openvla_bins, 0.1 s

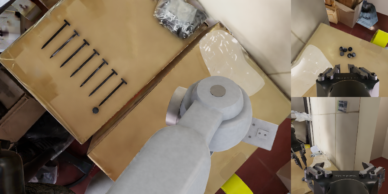R 413 151 589, -28 -94 17, 96 -27 11, 102. L 180 56 670, 32 9 94, -30 95 1, 22. Camera 729, 12 5 -99

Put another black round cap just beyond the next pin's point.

128 128 128 128 128 128 255 131 130 128 127 129 128 57
